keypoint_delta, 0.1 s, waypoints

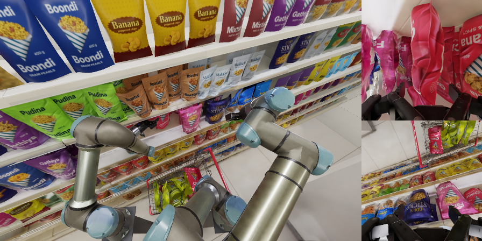R 279 547 454, -3 87 48, -100 0 -7, 87. L -224 802 703, 59 7 80, -80 3 59, 87. Camera 972, -1 77 63, 100 2 0

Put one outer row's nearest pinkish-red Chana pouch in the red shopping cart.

L529501529496498503504499498
